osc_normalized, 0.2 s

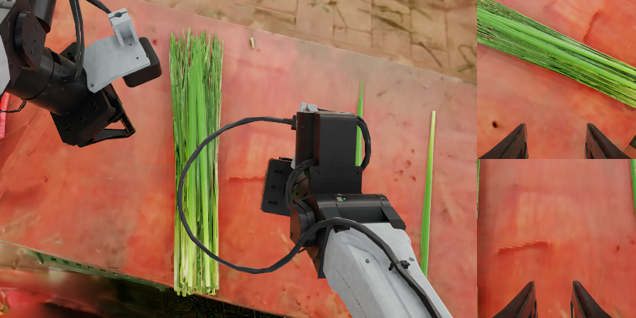R 348 -102 117, 61 6 -79, 8 -100 -1, 26. L 342 137 183, 34 -44 -83, -78 -63 2, 42. Camera 4 -9 718, 51 -2 -86, 19 -97 13

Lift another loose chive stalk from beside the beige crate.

[0.024, -0.186, -0.001, -0.007, 0.031, -0.038, 0.46, 0.001, -0.072, 0.001, -0.013, -0.018, -0.150, 0.14]
